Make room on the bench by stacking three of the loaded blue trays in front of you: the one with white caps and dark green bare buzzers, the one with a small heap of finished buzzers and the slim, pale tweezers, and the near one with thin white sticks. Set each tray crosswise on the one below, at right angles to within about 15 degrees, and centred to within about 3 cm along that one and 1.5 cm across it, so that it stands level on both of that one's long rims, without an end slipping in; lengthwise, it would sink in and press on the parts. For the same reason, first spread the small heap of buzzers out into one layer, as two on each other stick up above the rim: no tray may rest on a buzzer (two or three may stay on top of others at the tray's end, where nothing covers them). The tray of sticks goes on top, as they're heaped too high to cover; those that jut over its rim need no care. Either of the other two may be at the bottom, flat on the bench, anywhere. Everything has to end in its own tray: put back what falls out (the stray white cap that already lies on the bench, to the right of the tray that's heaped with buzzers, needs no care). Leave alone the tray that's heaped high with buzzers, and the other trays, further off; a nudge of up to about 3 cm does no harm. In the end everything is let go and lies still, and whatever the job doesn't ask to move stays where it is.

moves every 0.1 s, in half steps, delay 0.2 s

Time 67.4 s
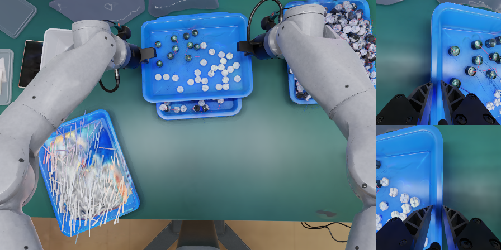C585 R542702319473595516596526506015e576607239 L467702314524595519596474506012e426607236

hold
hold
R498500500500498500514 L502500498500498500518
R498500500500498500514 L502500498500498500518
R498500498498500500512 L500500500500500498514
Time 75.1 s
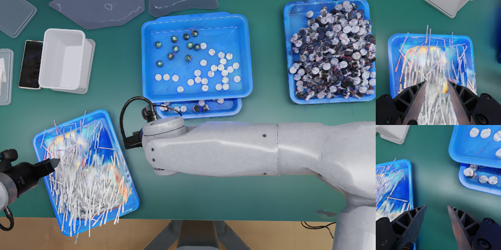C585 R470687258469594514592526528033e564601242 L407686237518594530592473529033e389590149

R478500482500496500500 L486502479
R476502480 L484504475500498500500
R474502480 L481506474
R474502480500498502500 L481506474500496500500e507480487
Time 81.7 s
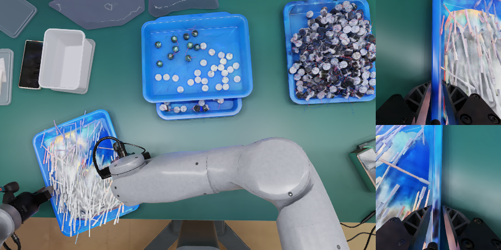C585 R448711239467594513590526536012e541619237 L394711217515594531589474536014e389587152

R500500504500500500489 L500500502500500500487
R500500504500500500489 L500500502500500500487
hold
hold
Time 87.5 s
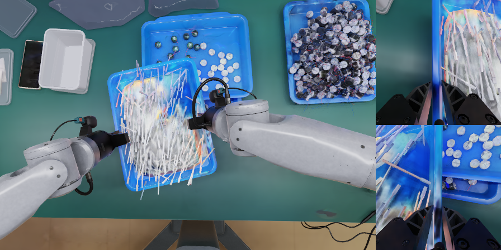C585 R510688270471594518595526519012e597600229 L453688258520594528594474520014e387600189

R516498521 L515498529502502500490
R509498513 L508496519
R507500513502502502490 L506496522
R510500519 L509498527500502500490
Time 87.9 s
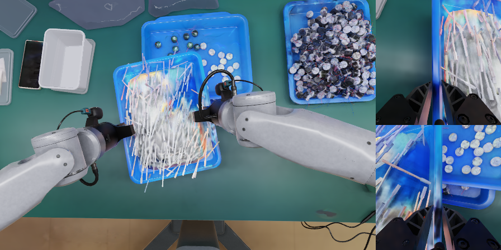C585 R513688274471594519595525518012e597600229 L456688262521594528595474518014e389602194

R512500523 L511500531
R512500523500502500490 L511498531e510520521
R510500523 L509498531502502502490e510520519
R510500523 L511500531
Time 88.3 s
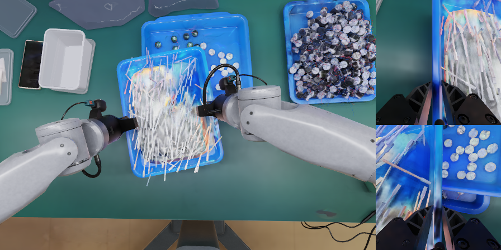C585 R515689278471594520595526516012e598600229 L458688267521594527595474517014e391603198

R510500523500502500490 L511500531
R510498523 L509500531500502500490
R505498516 L504498522
R503498516 L504498522
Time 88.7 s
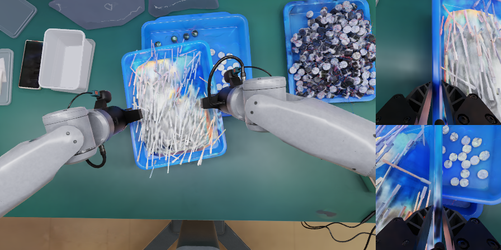C585 R518689283471594520595526515012e597600229 L461689273521594527595474516014e393606202

R506498522500500500490 L506498526
R508498525 L507498531502502500490
R508498525500502500490 L507498533
R508498525 L507498533
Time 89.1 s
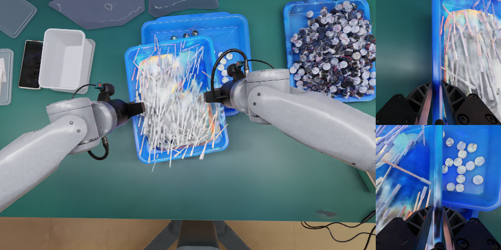C585 R519690286471594520595526514012e597600229 L462689276521594527595474515014e395607205

R508498525 L507498533
R508498525502502500490 L507498533500502500490
R508498523 L507498533
R503498516 L504498522
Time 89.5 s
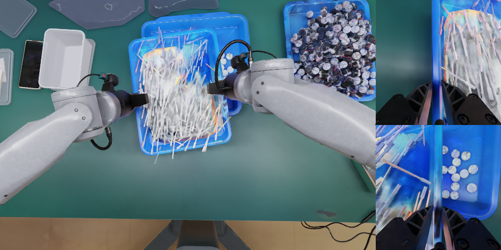C585 R522690291472594520596526513012e595600230 L464689283522594527596474513014e398608210

R503498516 L504498522
R506500520500502500490 L504500526502500500490
R508500523e494510503 L507500531
R506500524 L507498531502502502490
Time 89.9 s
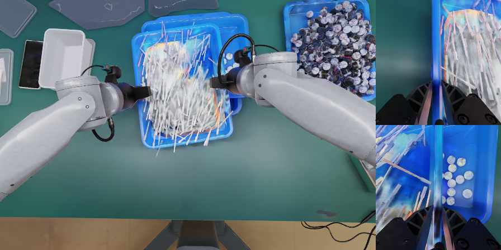C585 R524690295472594521596526512012e595600231 L466689287523594527596473513014e401609214

R506500524 L507498533
R508500523500502500490 L507498533e520514518
R508500523 L507500531500502500490e520516516
R506500524 L509500531
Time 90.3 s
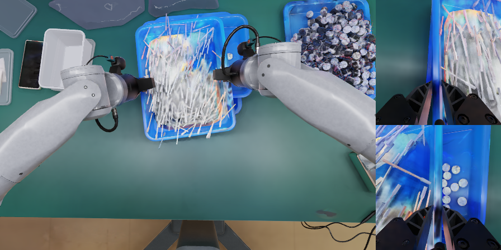C585 R526690300473594522596526510012e593602232 L468689293522594527596474511014e404611218

R503500516 L504500522
R503498516500502500490 L504500522
R504500520 L504500526502502500490
R506498524 L507498531
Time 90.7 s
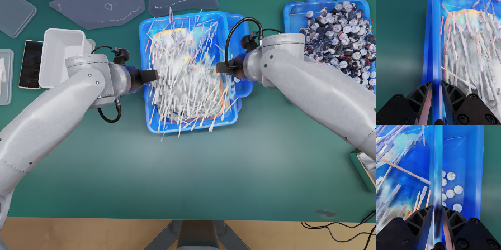C585 R528690304473594521596525509012e591602233 L470690297523594526596474510014e408612221

R506498524 L507498531
R506498524500502500490 L507498531
R504500522 L505498530500502500490
R504500518 L504498526
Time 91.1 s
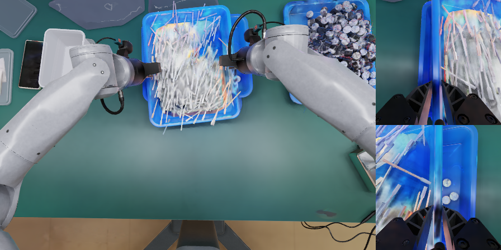C585 R530690308473594522596525508012e590602234 L472690302523594526596474509014e411613224

R503498516 L506498524
R503498516500502500490 L506498522
R501500514 L504500520
R501502510 L502502518502500500490
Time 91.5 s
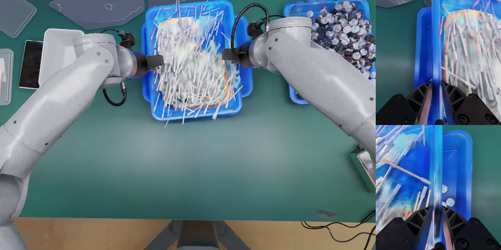C585 R531691311474594522596525507012e588603235 L473690306524594525596474508014e415613227

R499504510 L501502516
R499504508 L501502514
R499502506 L501502512500502502490
Re494488505 L499500508
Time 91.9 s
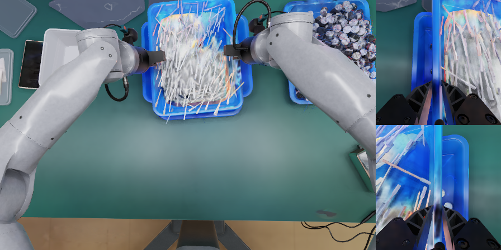C585 R532691314474594522596525506012e586603235 L474691309524594526596473508014e417614229

R496504502e494488505 L499502506
R498504504 L499504508
R498504504 L501506508
R498506502 L501506506
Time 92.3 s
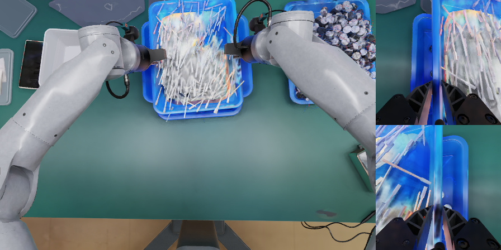C585 R533692315474594522596526506012e584603236 L474692311524594525596474507014e419614230

R498508500 L500508504
R498506500 L500508504e503490506
R496506500 L498508502e502488504
R494506501 L496506504
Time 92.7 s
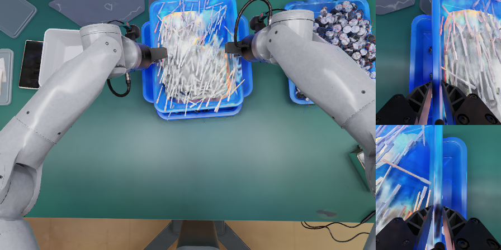C585 R533693316474594522596526506012e584603237 L475693312524594525596474507014e420614230

R496508500 L498506504
R496508500e492492505 L498508502
R496508498e492490505 L498508502
R498506500 L500508504
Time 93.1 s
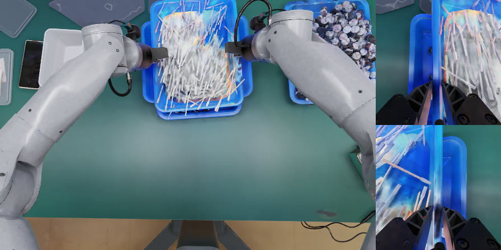C585 R533695316473594522596526506012e582604237 L475694312523594525596474506014e421613231

R496504500 L500504502
R496502498 L498504500
R496502496
R496500496
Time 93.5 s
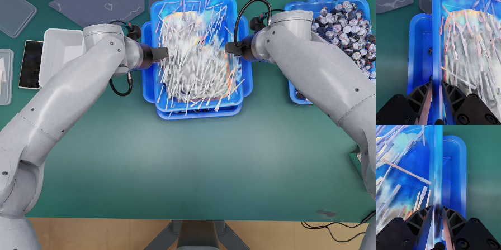C585 R534695317474594523596526506012e581603237 L475695313523594526596474507014e422613231

R496500496
R496502496
R496502496
R496500496
R496500496
R496500498
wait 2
R498500500500502502518 L500500500500500500516
R498500500500502502518 L500500500500500500516
R500498502502502500515 L500498500500500498514
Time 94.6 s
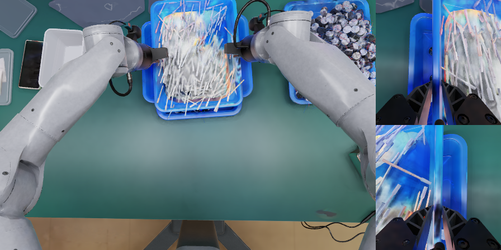C585 R533696317474594522597525507013e581603238 L475695313523594526596474507015e421613231

R504498504
R504498504
R506498503
R504498504
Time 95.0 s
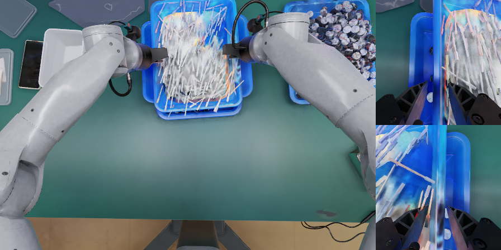C585 R532696316474594522596526507029e582603237 L475695312524594525596474507029e421613231

R510470495 L493470493
R517442486 L487442485
R527408483500500502523 L476406482502500500523
R534392477500500500523 L474390474502500502523
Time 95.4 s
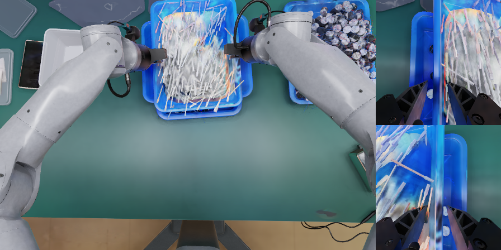C585 R534692315474594522597525506029e584601236 L474692311524594525596474507029e419612230

R532398481502500500531 L474398480504500502531
R527412485502498500520 L480414484504500500520
R515454491502500500510 L489454491502500500511
R506482499 L496482500
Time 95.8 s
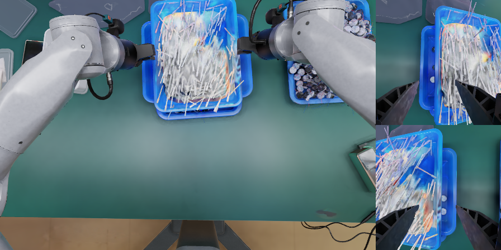C585 R540672310474594522596526506068e594591232 L469672305523594525596474507069e411604226

hold
hold
hold
hold
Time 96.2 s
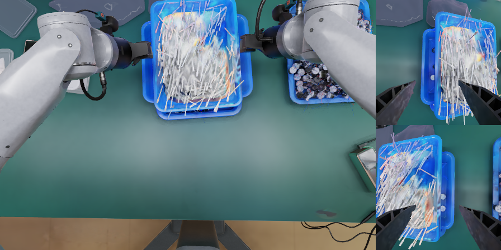C585 R540670311474594523596526506069e596589230 L469669306524594526596474507070e409603225

hold
hold
hold
hold
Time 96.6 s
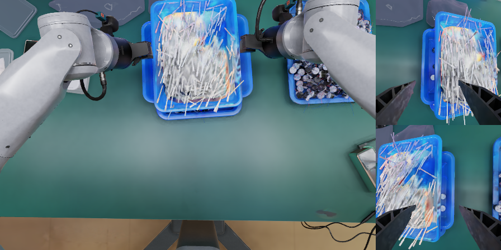C585 R540670310474594523596526506069e596589230 L469669306524594526596474507070e409603225

hold
hold
hold
hold
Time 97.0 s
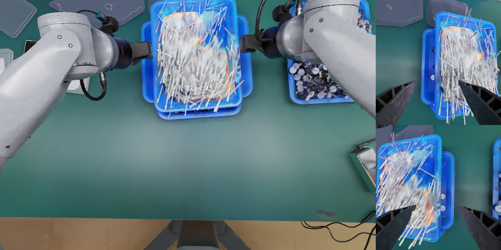C585 R540670310474594523596526506069e596589230 L468669306524594526596474507070e409602225

hold
hold
hold
hold
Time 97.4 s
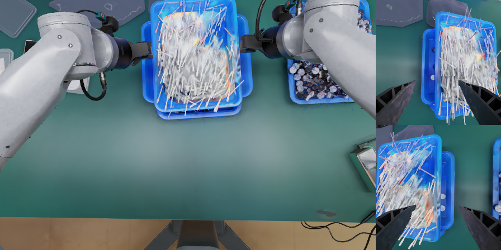C585 R540670310474594523596526506069e596589230 L468669306524594526596474507070e409602225

done
